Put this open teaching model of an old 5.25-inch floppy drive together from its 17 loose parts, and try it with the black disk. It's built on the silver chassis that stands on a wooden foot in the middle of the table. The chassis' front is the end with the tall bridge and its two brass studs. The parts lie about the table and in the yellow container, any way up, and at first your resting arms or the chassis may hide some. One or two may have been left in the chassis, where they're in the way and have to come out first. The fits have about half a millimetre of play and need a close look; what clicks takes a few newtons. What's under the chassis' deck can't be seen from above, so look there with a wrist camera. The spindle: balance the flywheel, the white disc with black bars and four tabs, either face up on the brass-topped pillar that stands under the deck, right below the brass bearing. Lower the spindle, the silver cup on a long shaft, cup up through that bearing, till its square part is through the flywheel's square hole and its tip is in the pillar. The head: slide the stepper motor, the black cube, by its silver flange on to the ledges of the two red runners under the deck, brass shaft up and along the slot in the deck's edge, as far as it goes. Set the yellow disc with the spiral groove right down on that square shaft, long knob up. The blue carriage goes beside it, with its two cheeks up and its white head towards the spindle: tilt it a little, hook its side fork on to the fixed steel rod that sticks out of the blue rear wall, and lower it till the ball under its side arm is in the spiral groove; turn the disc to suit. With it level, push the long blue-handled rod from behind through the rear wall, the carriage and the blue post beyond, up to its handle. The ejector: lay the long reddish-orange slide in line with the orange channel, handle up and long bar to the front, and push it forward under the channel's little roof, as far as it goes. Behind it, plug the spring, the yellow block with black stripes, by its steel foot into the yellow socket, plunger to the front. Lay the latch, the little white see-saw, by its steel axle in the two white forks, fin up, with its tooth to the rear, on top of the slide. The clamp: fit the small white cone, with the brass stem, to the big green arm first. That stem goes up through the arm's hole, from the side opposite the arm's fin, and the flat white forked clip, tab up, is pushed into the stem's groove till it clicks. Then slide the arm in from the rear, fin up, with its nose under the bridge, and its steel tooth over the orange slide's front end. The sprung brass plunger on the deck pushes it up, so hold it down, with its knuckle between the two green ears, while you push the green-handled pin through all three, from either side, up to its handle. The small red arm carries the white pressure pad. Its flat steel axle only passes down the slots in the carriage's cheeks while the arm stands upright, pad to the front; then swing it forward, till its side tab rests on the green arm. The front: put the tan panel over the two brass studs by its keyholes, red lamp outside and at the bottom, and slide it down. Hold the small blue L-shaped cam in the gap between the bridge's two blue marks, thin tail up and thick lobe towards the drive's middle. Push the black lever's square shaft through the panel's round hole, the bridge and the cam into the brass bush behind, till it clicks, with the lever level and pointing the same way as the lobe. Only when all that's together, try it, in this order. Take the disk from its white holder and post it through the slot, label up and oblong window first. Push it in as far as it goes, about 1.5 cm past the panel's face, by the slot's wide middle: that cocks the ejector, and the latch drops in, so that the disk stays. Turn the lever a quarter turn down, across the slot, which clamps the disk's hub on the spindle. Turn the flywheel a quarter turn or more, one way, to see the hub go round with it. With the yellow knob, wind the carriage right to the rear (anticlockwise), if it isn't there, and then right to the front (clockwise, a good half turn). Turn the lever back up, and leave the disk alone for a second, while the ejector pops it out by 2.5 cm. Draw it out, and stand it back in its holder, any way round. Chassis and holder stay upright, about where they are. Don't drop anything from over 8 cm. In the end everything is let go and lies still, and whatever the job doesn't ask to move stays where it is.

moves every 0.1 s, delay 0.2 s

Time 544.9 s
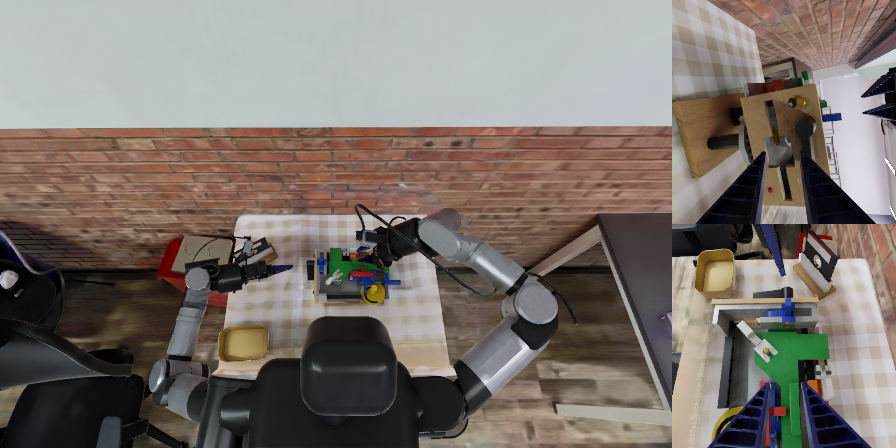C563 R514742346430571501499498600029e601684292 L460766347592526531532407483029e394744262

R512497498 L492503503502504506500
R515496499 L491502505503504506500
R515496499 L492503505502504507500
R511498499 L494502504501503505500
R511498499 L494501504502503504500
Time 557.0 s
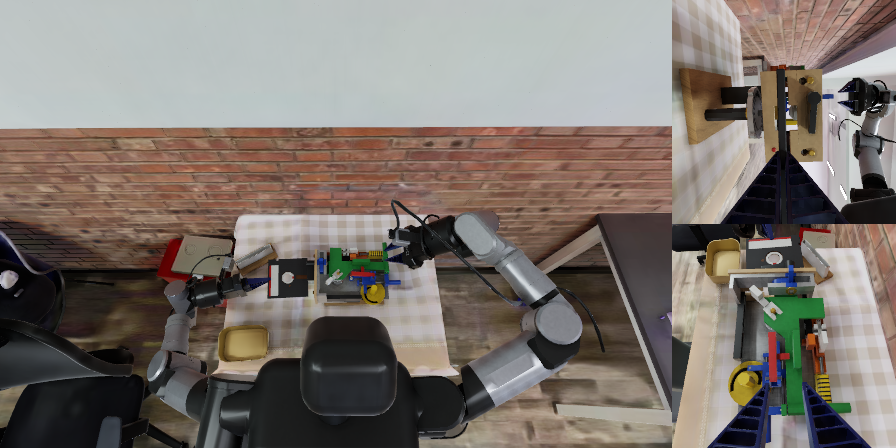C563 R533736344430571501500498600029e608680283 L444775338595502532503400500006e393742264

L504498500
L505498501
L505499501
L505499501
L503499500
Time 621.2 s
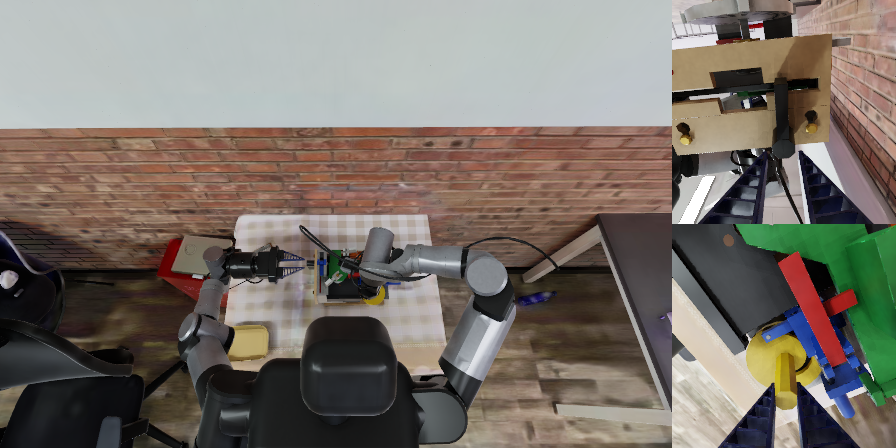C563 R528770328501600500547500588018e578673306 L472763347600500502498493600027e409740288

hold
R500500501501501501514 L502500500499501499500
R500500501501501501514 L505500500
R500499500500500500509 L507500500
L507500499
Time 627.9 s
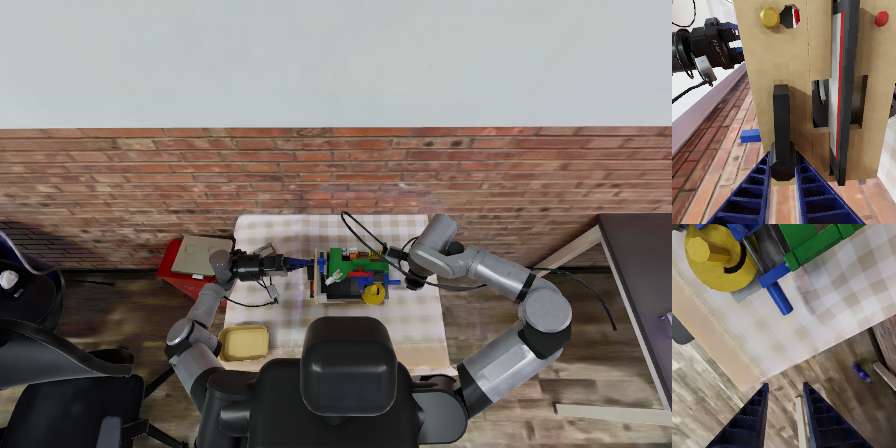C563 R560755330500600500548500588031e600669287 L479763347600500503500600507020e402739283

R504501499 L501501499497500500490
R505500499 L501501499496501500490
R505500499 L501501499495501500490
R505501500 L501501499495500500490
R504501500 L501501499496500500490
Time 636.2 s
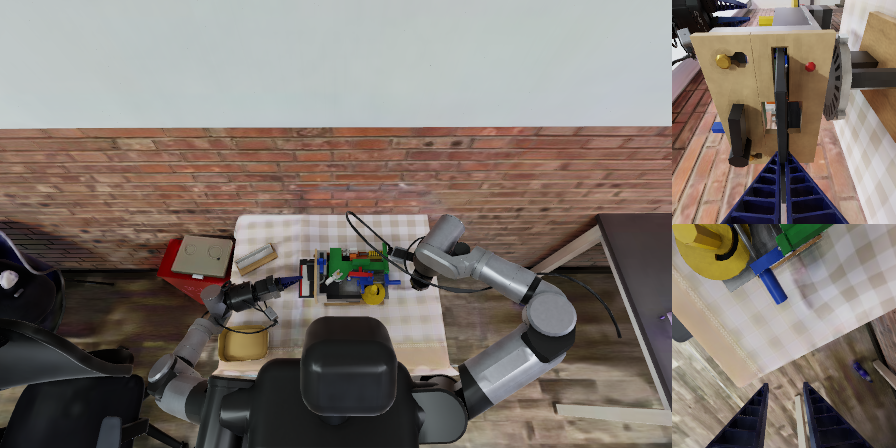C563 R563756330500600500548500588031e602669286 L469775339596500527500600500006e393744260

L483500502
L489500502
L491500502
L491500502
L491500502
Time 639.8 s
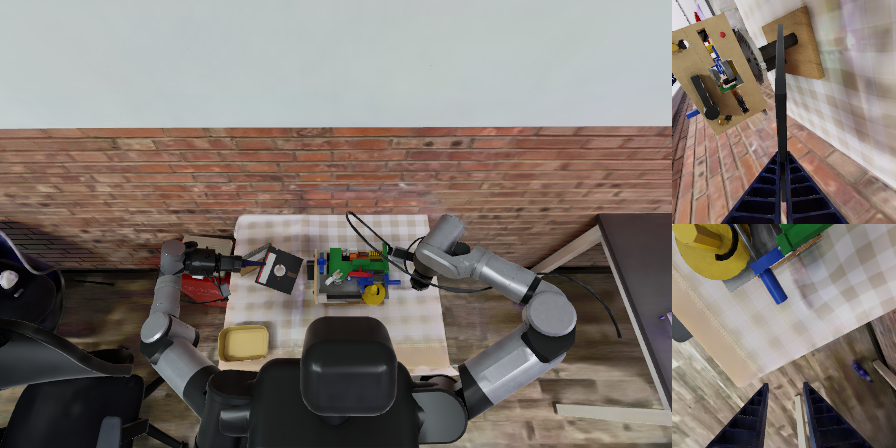C563 R563756330500600500548500588031e602669286 L436774352588548505454581536006e393723287

L490498511508509514495
L490498511507509514495
L491498512508509514495
L492498512508509514495
L491498511508509515495
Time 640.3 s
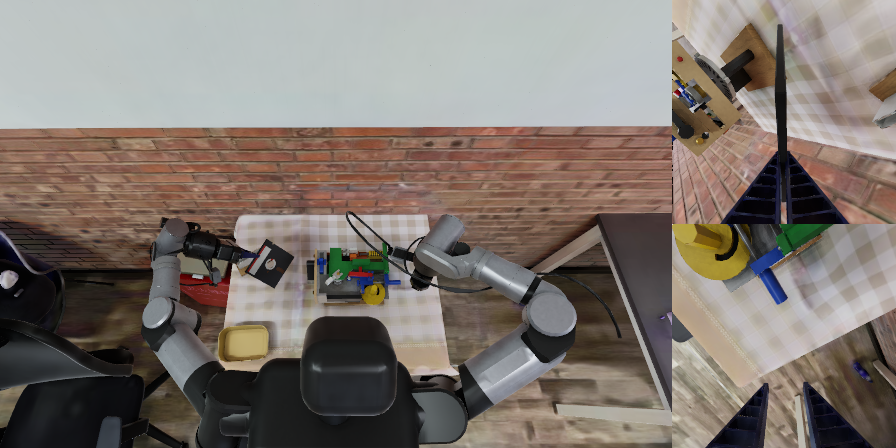C563 R563756330500600500548500588031e602669286 L430774358572569501442559556006e396714294

L490498512508509515495
L491498512508509515495
L491498512509509514495
L491498512509510514495
L490499511508509515495
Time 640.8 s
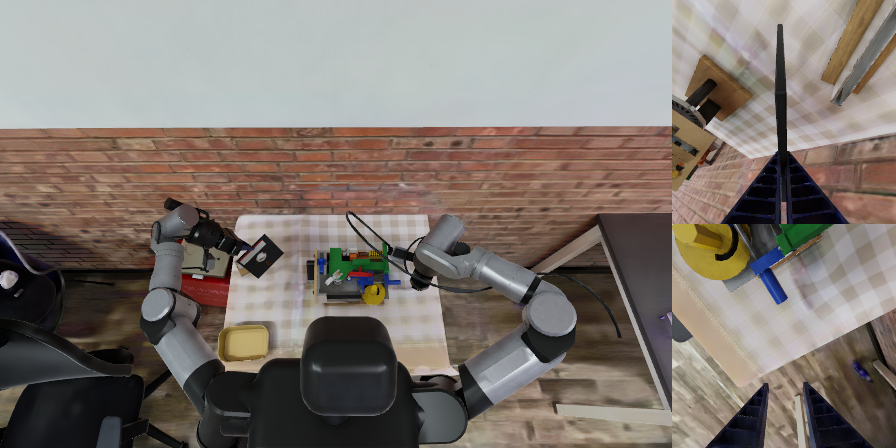C563 R563756330500600500548500588031e602669286 L424773365551586504439532572006e397707297

L491498512508509515495
L491498511507509514495
L494498509506508512495
L496499505504505507495
L498502503503503505495
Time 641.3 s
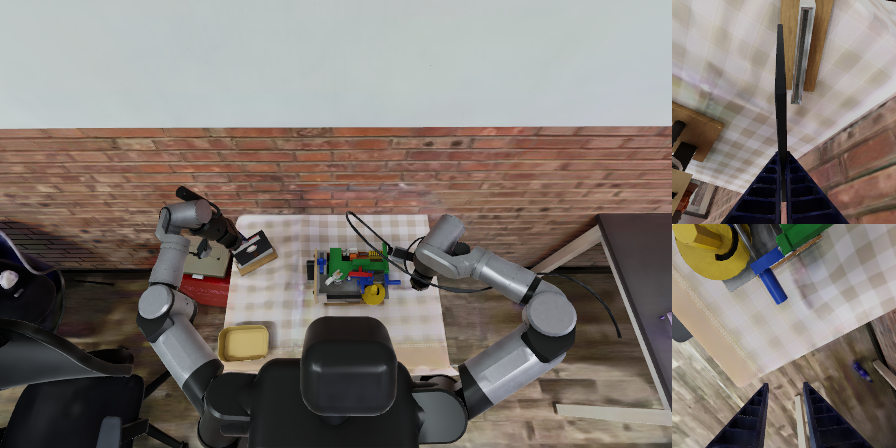C563 R563756330500600500548500588031e602669286 L418772371528595511446506584006e397703298

L496505503503503505495
L498504500501503503495
L499506498
L500507498
L501508498
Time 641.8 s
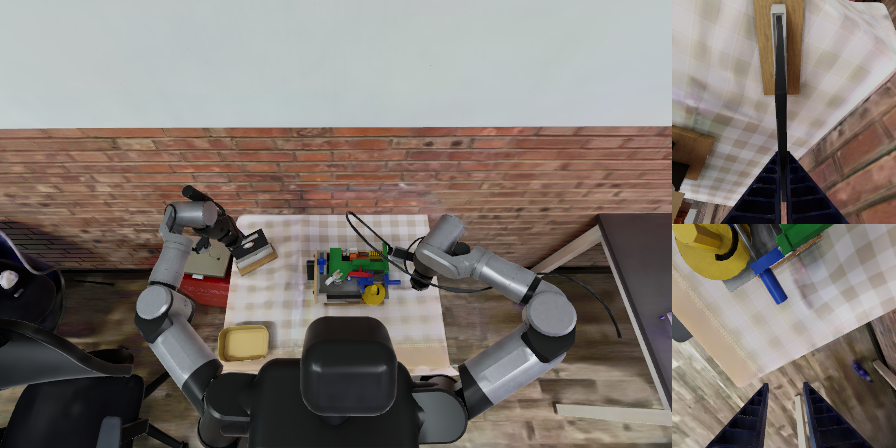C563 R563756330500600500548500588031e602669286 L417772373523596514449500586006e397703297

L500509498
L500509498
L500506498
L501504498
L501503498
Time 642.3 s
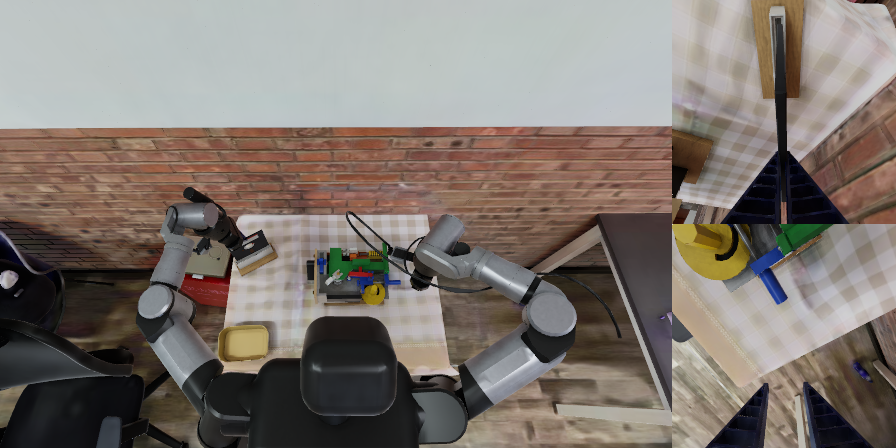C563 R563756330500600500548500588031e602669286 L417775373523596514449500586006e397704297

L501503498
L501503498
L501503498
L501502498
hold
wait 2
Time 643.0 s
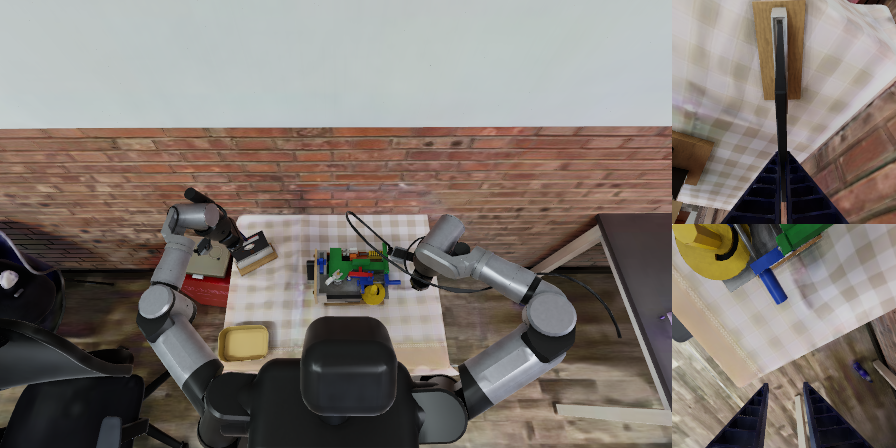C563 R563756330500600500548500588031e602669286 L417776373523597513450500586006e397704297

hold
L500501500
L500502500500499500495
L500503500
L500502500
L499502500
L500504500
L500504500
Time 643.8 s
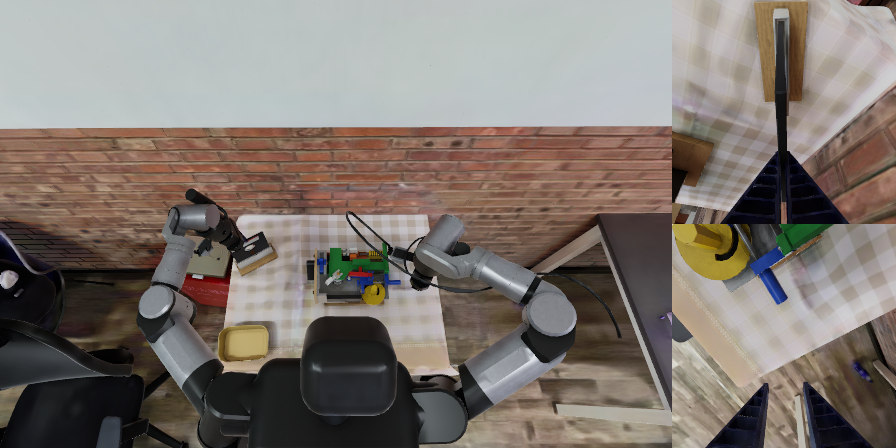C563 R563756330500600500548500588031e602669286 L417777372522597513449500586006e397704297

L500504501
L500503501
hold
hold
hold
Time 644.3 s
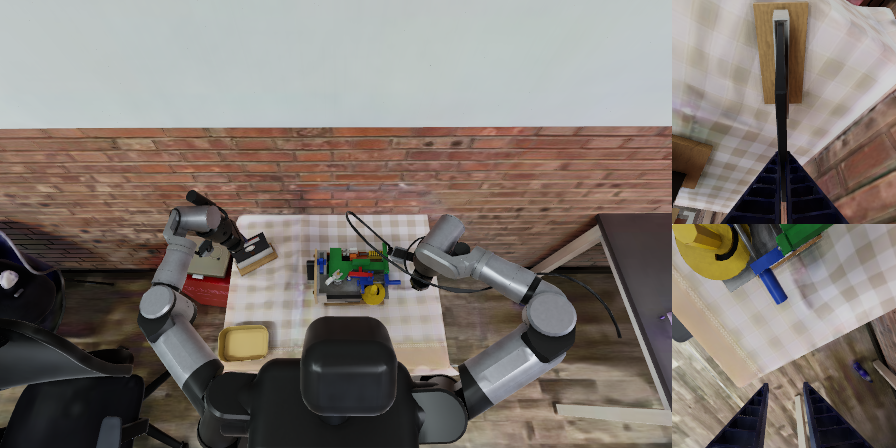C563 R563756330500600500548500588031e602669286 L417778372522597513449500586006e397705297

L500506500500500500507
L500512500
L500516500
L500514500
L500509500
L499507500
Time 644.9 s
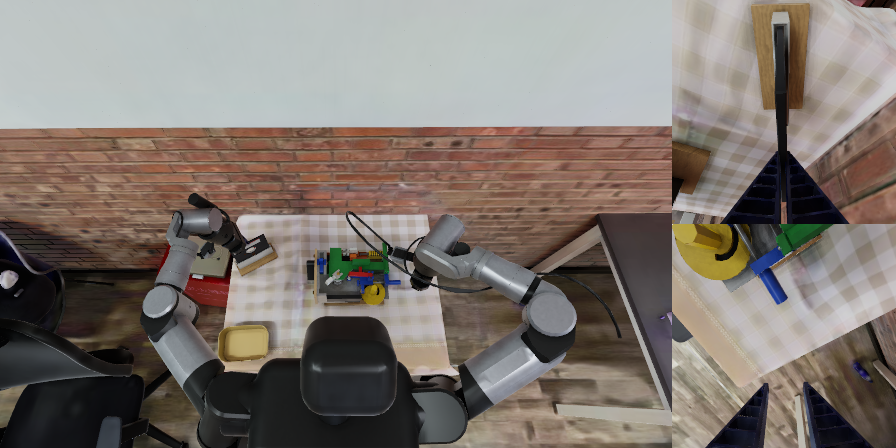C563 R563756330500600500548500588031e602669286 L417784373522597513449500586006e398707298

L500507500
L500507500
L500506500
L500505500
L500504500
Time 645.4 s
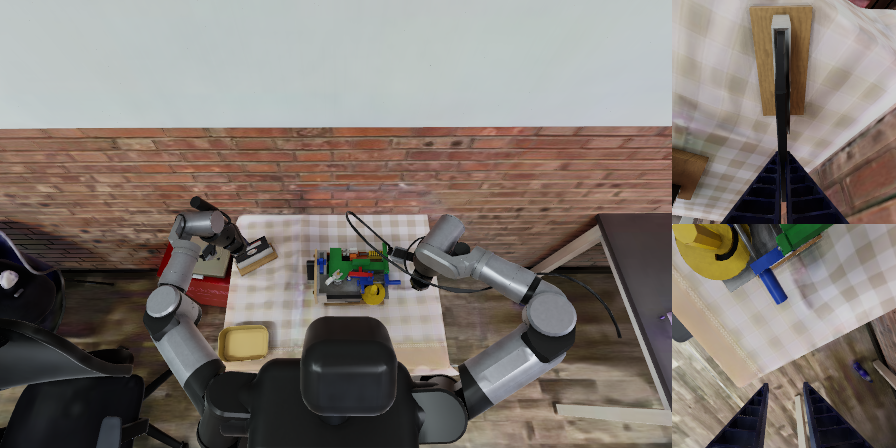C563 R563756330500600500548500588031e602669286 L417787373522597513449500586006e399709298

L500503501
L499504500
L500504500
L500502500
hold
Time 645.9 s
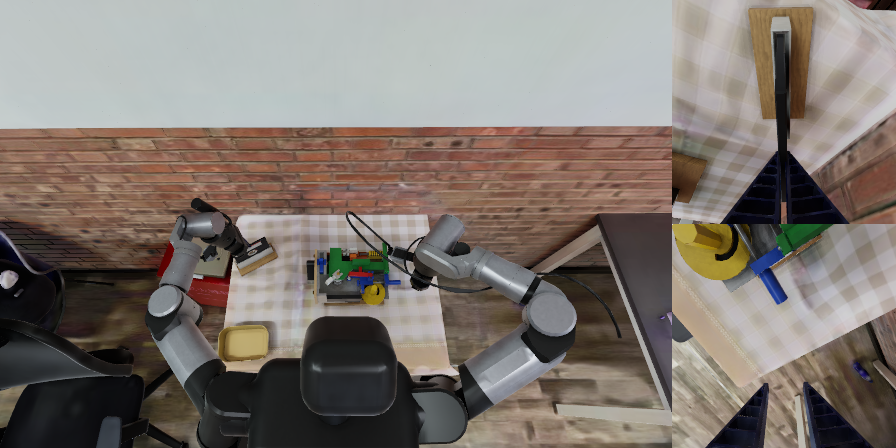C563 R563756330500600500548500588031e602669286 L417789372522597513449500586006e399710298

hold
hold
L500500500500500500516
L500500500500500500516
L500500501500500500510
hold
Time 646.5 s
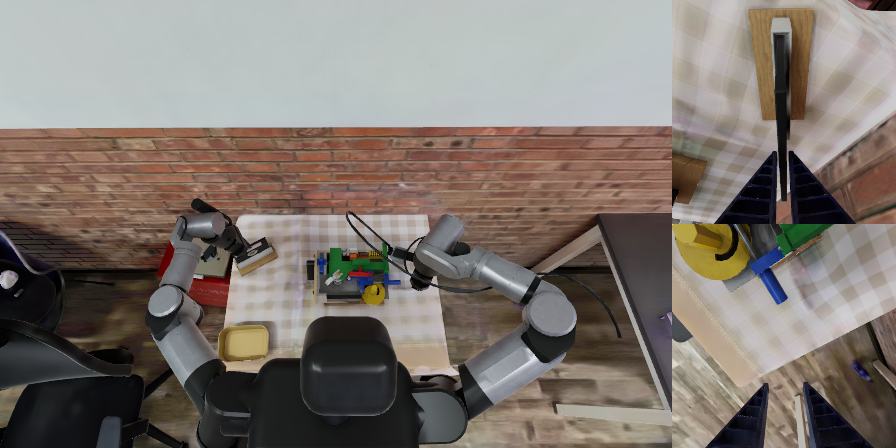C563 R563756330500600500548500588031e602669286 L417789372522597513449500586020e399710298

hold
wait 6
L498490498
L496481497
L494475498
L495475498
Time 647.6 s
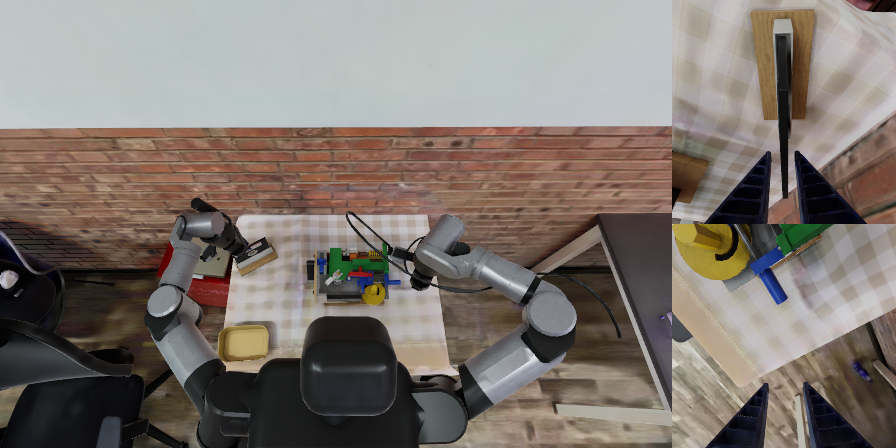C563 R563756330500600500548500588031e602669286 L416786372522597513449500586021e398708297

L494470498
L493466497
L496478499
L499493501
hold
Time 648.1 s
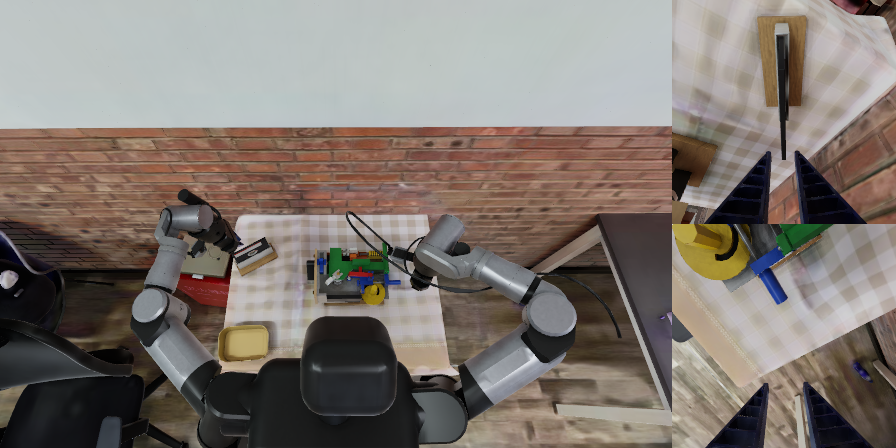C563 R563756330500600500548500588031e602669286 L413773370522597513449500586021e394703295

hold
hold
hold
hold
hold
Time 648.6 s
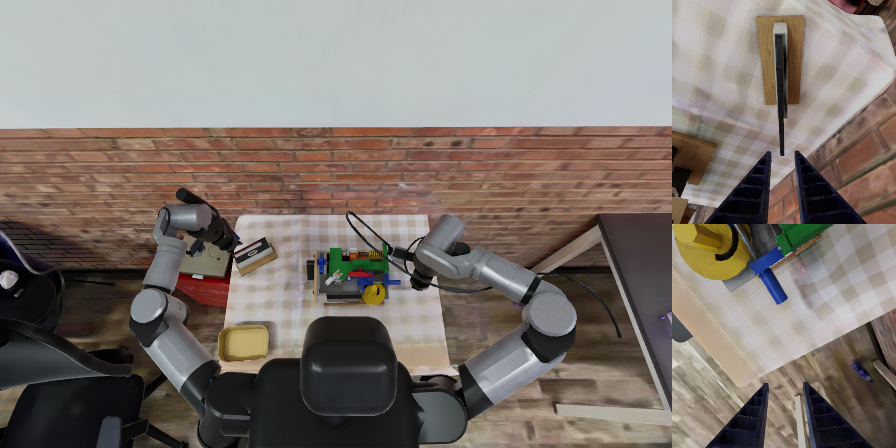C563 R563756330500600500548500588031e602669286 L413773370522597513449500586021e394702295

hold
hold
hold
hold
hold
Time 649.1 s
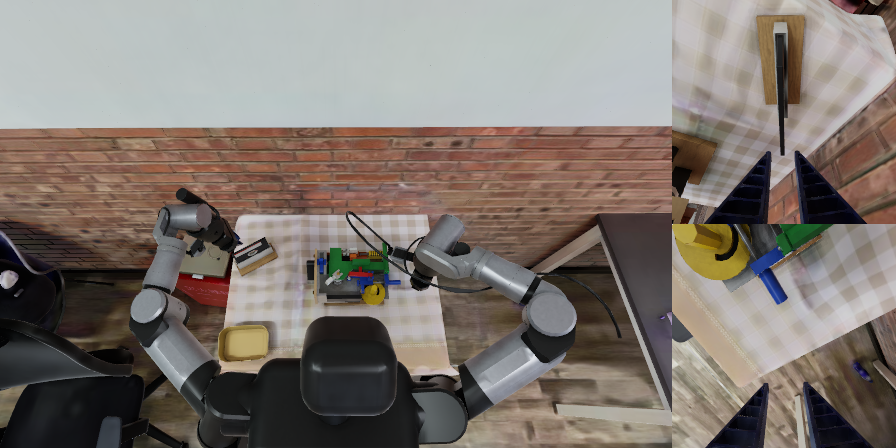C563 R563756330500600500548500588031e602669286 L413773370522597513449500586021e394702295

hold
hold
hold
hold
hold
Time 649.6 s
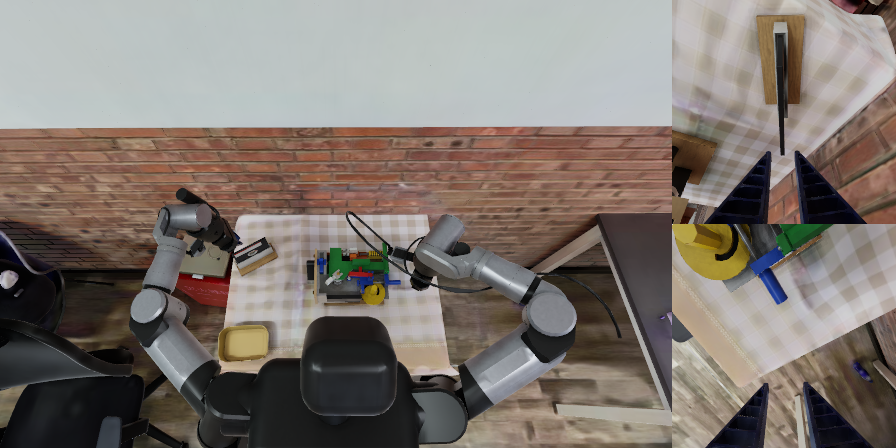C563 R563756330500600500548500588031e602669286 L413773370522597513449500586021e394702295

done
